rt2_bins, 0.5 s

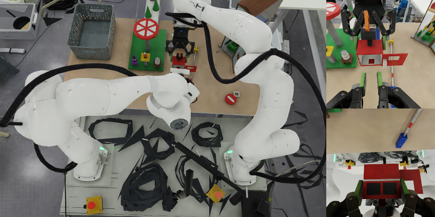R 419 -47 163, -74 3 -67, -4 -100 0, 63. L 325 -48 176, 87 -3 -48, -3 -100 0, 20. Camera -239 24 1178, 37 0 -93, 3 -100 1

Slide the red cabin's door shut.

0 128 128 128 128 128 128 185 127 109 129 127 126 126 191
